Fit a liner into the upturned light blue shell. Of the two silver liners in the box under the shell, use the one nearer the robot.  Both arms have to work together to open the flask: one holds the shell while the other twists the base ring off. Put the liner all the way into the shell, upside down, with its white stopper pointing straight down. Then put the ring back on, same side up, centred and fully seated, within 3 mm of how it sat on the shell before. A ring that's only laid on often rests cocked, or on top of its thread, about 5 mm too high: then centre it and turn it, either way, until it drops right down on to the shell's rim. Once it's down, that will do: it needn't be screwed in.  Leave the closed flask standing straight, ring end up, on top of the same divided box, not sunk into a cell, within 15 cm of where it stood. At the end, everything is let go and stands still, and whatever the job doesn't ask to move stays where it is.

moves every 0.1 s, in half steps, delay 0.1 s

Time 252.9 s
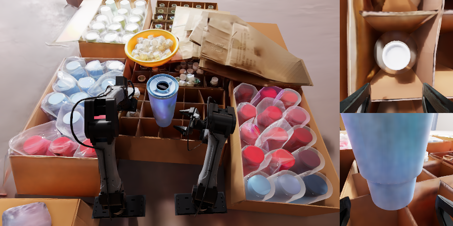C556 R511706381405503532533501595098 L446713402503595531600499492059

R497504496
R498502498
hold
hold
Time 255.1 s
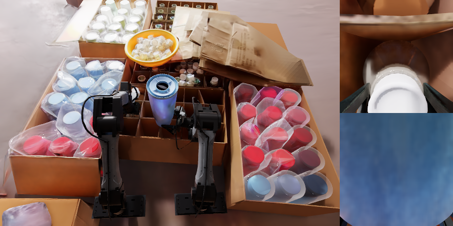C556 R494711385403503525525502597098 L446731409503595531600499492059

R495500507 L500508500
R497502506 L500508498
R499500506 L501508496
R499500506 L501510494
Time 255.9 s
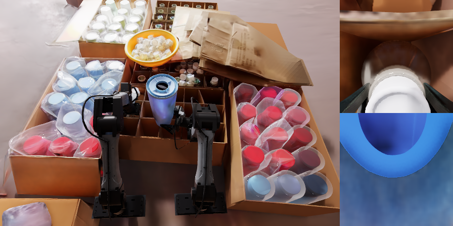C556 R493711386404503526526502597098 L446732409503595531600499492059

hold
hold
hold
R500502500500500500460 L500498500500500500460
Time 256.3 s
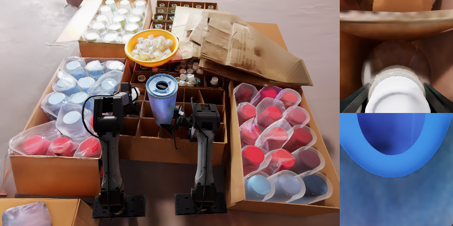C556 R493711386404503527527501596098 L446732409503595531600499492059

R500502500500500500460 L500498500500500500460
R500502498500500500460 L500500500500500500460
R500502498500500500460 L500498500500500500460
R500500498500498500460 L500500500500500500460
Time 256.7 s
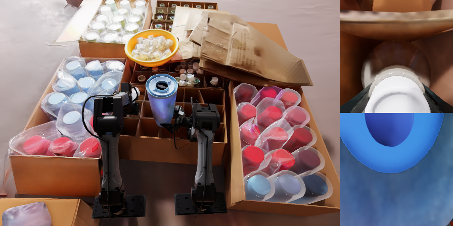C556 R493711386404503527527501596091 L446732409503595531600500492049

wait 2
R500492500 L500488500
R500484500 L500476500
R502460500 L500442500
R504436501498502500490 L500410500
R531420506500508500490 L500374500
R556404515508514499490 L501338508
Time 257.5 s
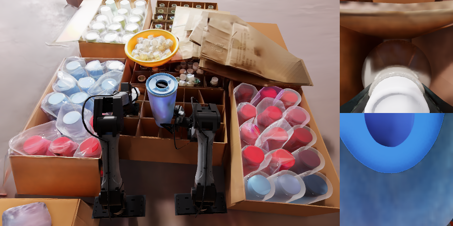C556 R493709385404505527528508596091 L446731407502596527600500492049

R591406526516522498490 L500308516508500499490
R623416532519528496490 L502294518512500500490
R635426532519532496490 L502294518514500500490
R634430525519530494490 L502300516514500500490
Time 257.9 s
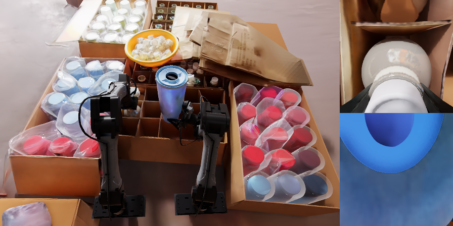C556 R510701389409505542542507590091 L446713408502597525600500492048

R626428520521528493490 L502304512514500500490
R624424520523526493490 L505304509514502500490
R624422520525526491490 L516306498515506508490
R626420524525526491490 L527308491516508518490
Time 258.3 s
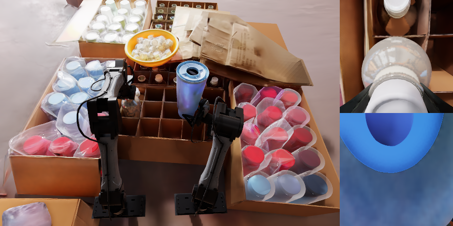C556 R530699392418505557557506582091 L446693410501597526600501492048

R628414527526526489490 L546350484514516536490
R627410529524526487490 L561384482514520548490
R612414525522524489490 L563428482513524558490
R598416521522522489490 L561440482514524562490
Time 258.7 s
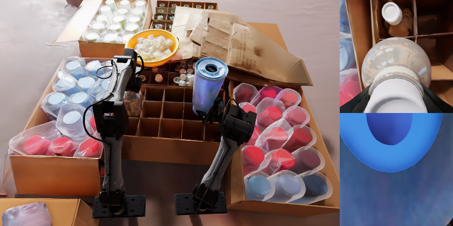C556 R549695396428504569569503572091 L456682409482595528596523483048

R570424517520514488490 L557452483514526562490
R553430513520510488490 L556456491516524563490
R533436510518506488490 L551466498516524563490
R523438507518504488490 L548478502514522562490
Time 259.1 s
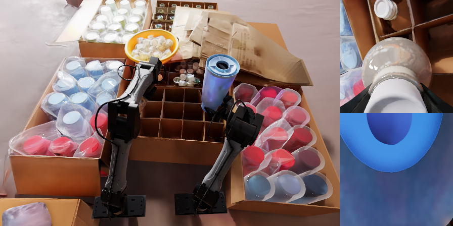C556 R556693397432503573573502568091 L465685405460587529582548470048

R519440507518504488490 L544496506512520564490
R517440506518502488490 L537516509509518568490
R517438506518502488490 L527528510508514566490
R517438506518502488490 L521532507506512561490
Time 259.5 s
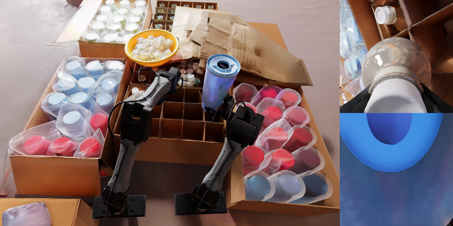C556 R557692397432503574574502567091 L475690404437568537556573461048

R516442504518502488490 L515528506504510551490
R512454504513502490490 L516524504503508543490
R504476501509500495490 L515516506504506531490
L514512504503504521490
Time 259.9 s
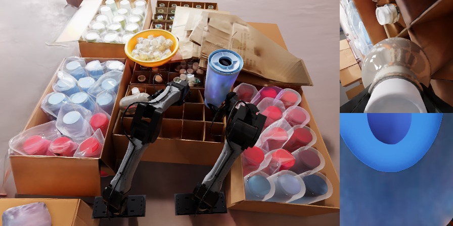C556 R559684398434501575575493566091 L477697404424551540534584457048

R498508498 L510514503504502513490
R498510498 L510516503503500508490
R498512498 L510518503503500506490
R498512500 L510522501
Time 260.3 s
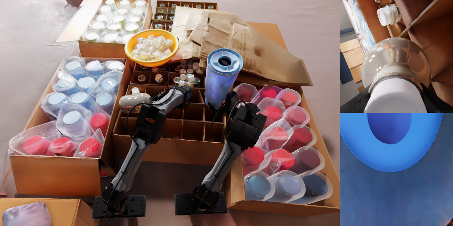C556 R559683398433500575574491566091 L477699404421546542528586458048

R498512500 L508518501
R500514500 L506516501
R500512500 L506516501
R500512500 L506516501
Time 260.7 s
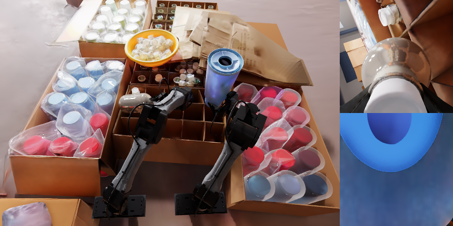C556 R559683398433500574574492567091 L478700404420543542525587458048

R500510500 L506516501
R500506500 L506516501
L506514501
L506514501
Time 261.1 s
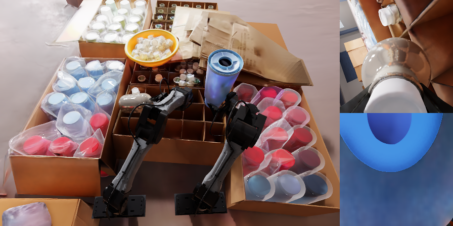C556 R559685398433501574574494567091 L478700404420542543524588458048

L504512501
L504512501
L504510501
L504510501501500496535
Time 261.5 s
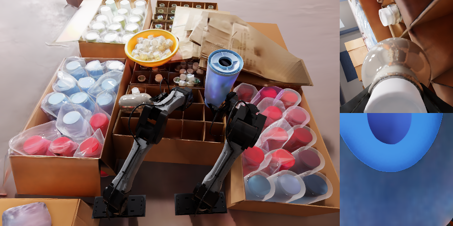C556 R559685398433501574574494567091 L478700404420542543524588459048

L504510501501500496535
L502508500498500498529
L492488497497500508500
L489482494497500510500
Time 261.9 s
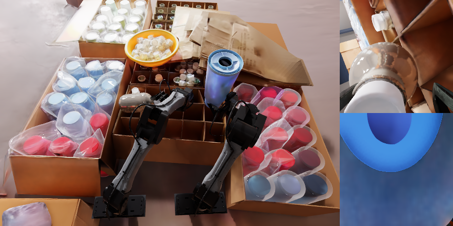C556 R559685398433501574574494567091 L480704405423547543530587460082

L489482494497500510500
L491482495497500510500
L492476483497500508500
L498470471501502506500
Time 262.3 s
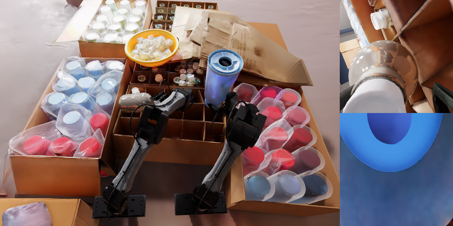C556 R559685398433501574574494567091 L479704404422546542529586458082

L501456448
L506440426504502497500
L516412419507508479500
L525388418511516463500
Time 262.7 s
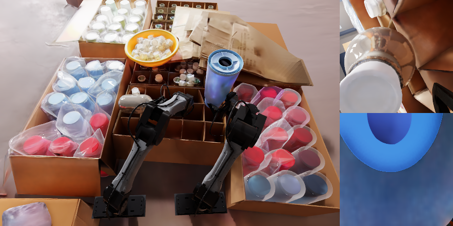C556 R559685398433501574574494567091 L478703394420545540524585453082

R500500500502500496490 L537358414514528437500
R500500500505500493490 L547344415513540417500
R500500500514502484490 L561342417510550405500
R500500500521502479490 L576346423507556398500
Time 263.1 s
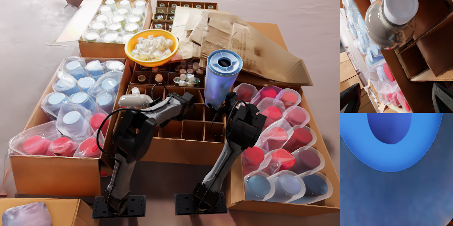C556 R559685398433501574574490567091 L481678374445566551544575450082

R500498500530502470490 L593362433502560404493
R500500500537502462490 L605378437500562409493
R500500500542502457490 L616386444497564413500
R500500500544502453490 L622380449497562413500
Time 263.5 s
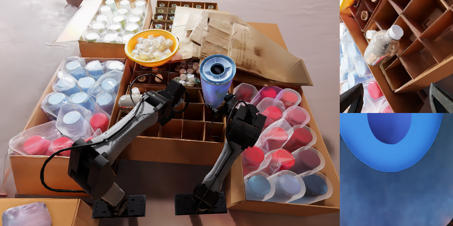C556 R559685398433500575570467563091 L492658363494580560560551438076

R500498500544502453490 L624366458501560413500
R500498500544502453490 L616356459505556416500
R500500500540502459490 L591376465507546430500
R500502502535502464490 L572396473509536445500
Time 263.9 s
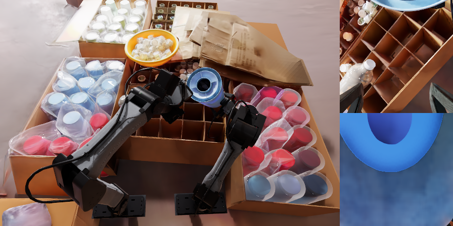C556 R559684398433499575559438552091 L507643357536577552558525423076

R502504502523502475490 L548422484513524461500
R502504502516502484490 L531434494516516472500
R502504502507502493490 L520440501517510478500
R502506502 L514442504518506482500
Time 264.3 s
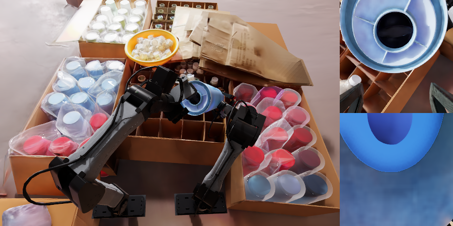C556 R559684398433498574550425543091 L511641355547575547554517418076

R502506502496502503490 L511442506518506482500
R502506502493502505490 L509442507520504482500
R502508502491502507490 L507448507518504484500
R502508502491502507490 L505462507513502490500
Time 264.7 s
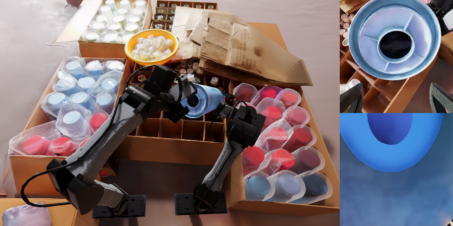C556 R559684398433497574548422541091 L512637355551571549554517418076

R502506502491502507490 L505482507509502495500
R502504502493500507490 L505498507
R502502502495502505490 L501504504
L500506502
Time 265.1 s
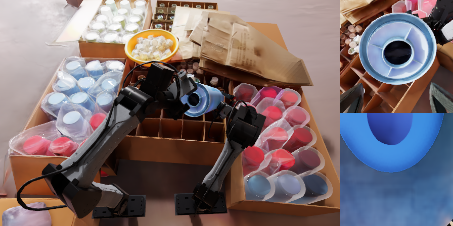C556 R559685398433498574550425543091 L513632355555565552555519418076

L500508500
L500510500
L500508500
L500508500
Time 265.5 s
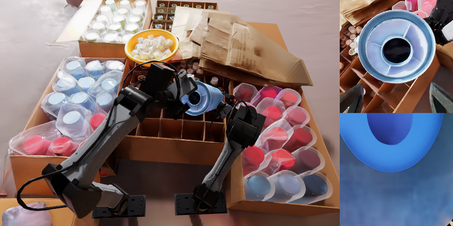C556 R559685398434498575551426543091 L513632355555565552554520418076

L500508500
L498508500
L498508500
L500508500
L500508500
L500508500
L498506500
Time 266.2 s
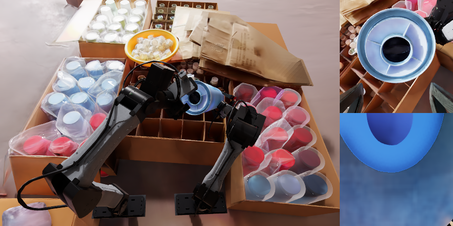C556 R559685398434498575551426543091 L513633356555565552554520418076

L498504500
L498504498
L498504498
L498504498
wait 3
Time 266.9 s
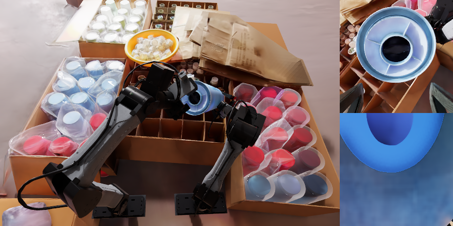C556 R559685398434498575551425543091 L513633355555566552554519418076

hold
L509504507491492493500
L518508516484482486500
L536518533471468472500
L549518545463456461500
L551508545472460464500
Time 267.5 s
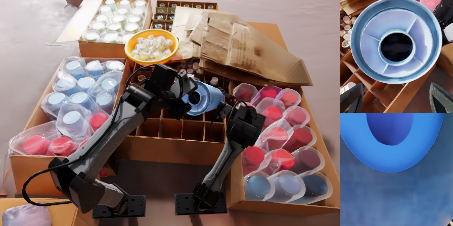C556 R559685398434498575551425543091 L515638358553569549562508422076

L545496540484470470500
L540486535497480477500
L536482535504488482500
L534486533506492485500
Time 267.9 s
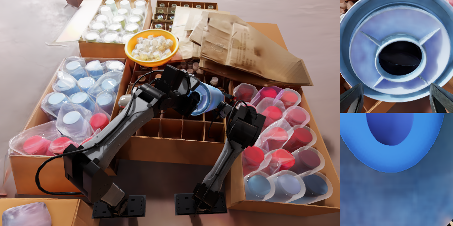C556 R559685398434498575551425543091 L520644362552571548572493431076

L530490532507496489500
L523486525507496491500
L518484518507498493500
L514482514505498493500
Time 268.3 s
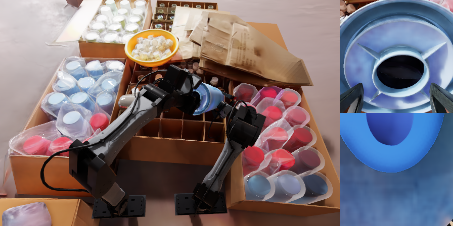C556 R559685398434498575551425543091 L523645365553569549573491432076

L513482512505498493500
L511482509505498493500
L511482509505498495500
L509484509505498495500
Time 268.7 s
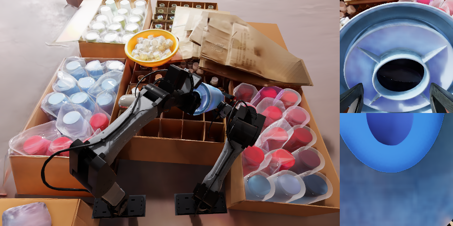C556 R559685398434498575551426543091 L523645366554568550573491433076

L507486507
L503488504
L502490502
L502494500
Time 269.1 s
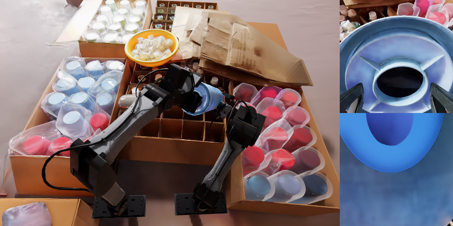C556 R559685398434498575551426543091 L524643367555566551574491433076

hold
hold
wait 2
L500504500500500500492
L502506498500500500492
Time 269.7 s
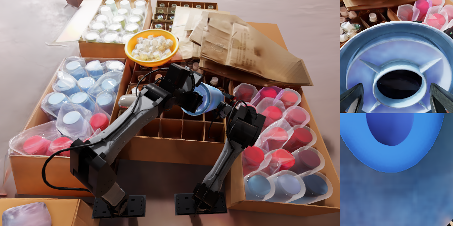C556 R559685398434498575551426543091 L524643367555566551574491433072

L506508499500500500490
L506510499498500502494
L504512499498500502460
L502512500498500502460
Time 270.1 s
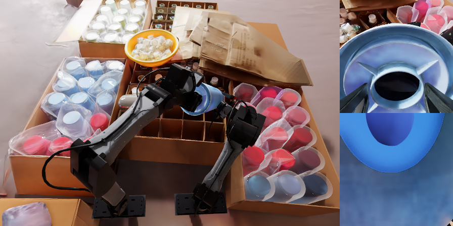C556 R559685398434498575551425543091 L526643366555566551573491433056

L500510500498500502460
L500510500498500502460
L500510500498500502460
L500510500489488493490
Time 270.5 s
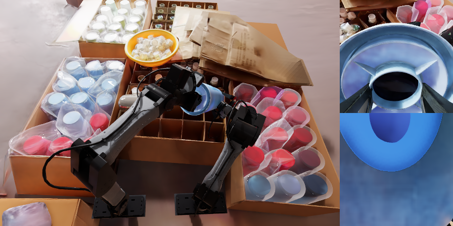C556 R559685398434498575551425543091 L526643366555566551573491433056

L500510500480478483490
L500510500458452464490
L498508500440432448490
L498508500426416434490
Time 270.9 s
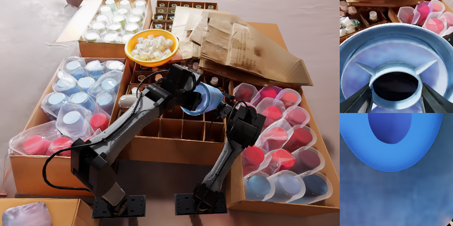C556 R559685398434498575551426544091 L526643366555566552581475447056

L498508500417406427490
L498508498415404423490
L498508498413404422490
L497508496415406424490
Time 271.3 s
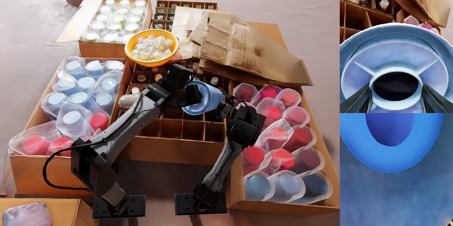C556 R559685398434498575552426543091 L525643367554566552576435502056

L497510496415406424490
L488498486435430443490
L480488479453452460490
L474480470473474478490
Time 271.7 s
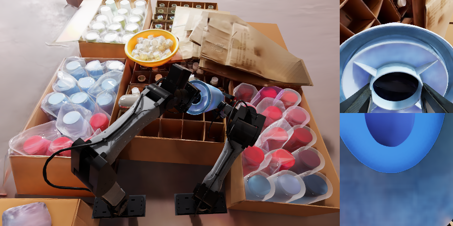C556 R559685398434498575552426543091 L525644367554566552545425548056

L468470464483486488490
L472470466491494493490
L477472473495498495490
L482478482
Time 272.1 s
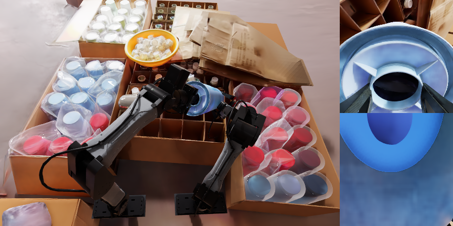C556 R559685398433498575550425543091 L523642364553567551539427556056

L486482484
L486480486
L486480486
L488482486
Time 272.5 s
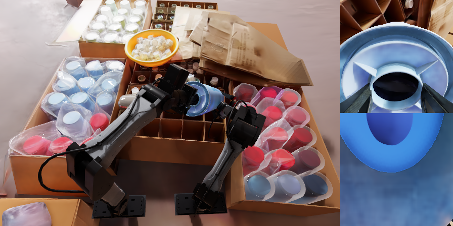C556 R559685398433498575550425543091 L522642363553568550539428557056

L493482491
L498486498
L501492504
L501498504
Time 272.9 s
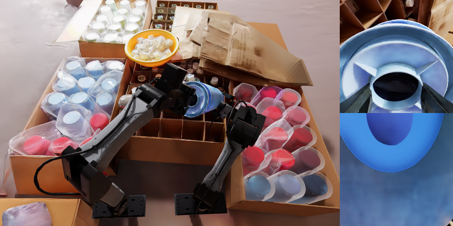C556 R559685398434498575551426543091 L521640362554568550538427557056

L501498504
L501500504
L501500504
L501498504
L501500504
L501498504
L502500502
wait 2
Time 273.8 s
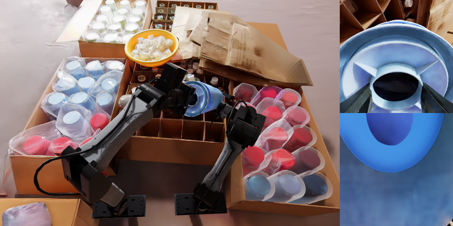C556 R559685398434498575551426543091 L521639362554567550538427557056

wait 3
L493494493
L484484484
R500498498501502496490 L449472473
R499496496501506492490 L414458465
R500492488505516480490 L376458462
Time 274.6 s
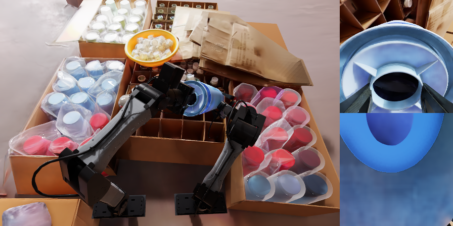C556 R559686398434499576551426543091 L516636361555566551536426557056

R498484482508524469490 L358474461
R501478478512536455490 L356496459493508505490
R503480476513544445490 L360516458489512509490
R501486474512550439490 L371520455487516506490
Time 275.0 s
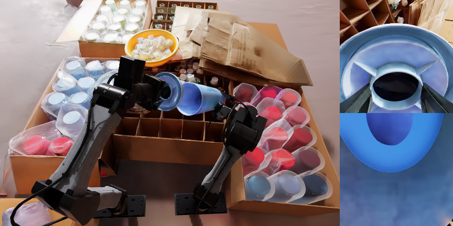C556 R559682394445504583546418534091 L492627360552562558531422555056

R499492474510552435490 L375516452487520504490
R499492476511554433490 L385506451490522503490
R503488476511556431490 L397492450494524499490
R503482476513558431490 L435498457492524497490
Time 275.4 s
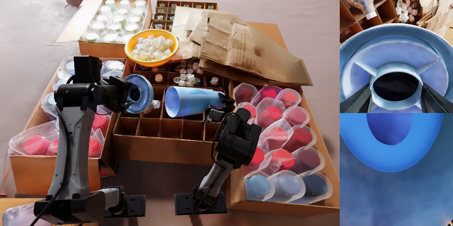C556 R556679389474514595523405520091 L463626356548565559533425557056

R503476476513560429490 L464510463491524495490
R501468476515560429490 L498514467489522493490
R503458476519562428490 L515510474491520493490
R490452485523556430490 L517506480493514493490
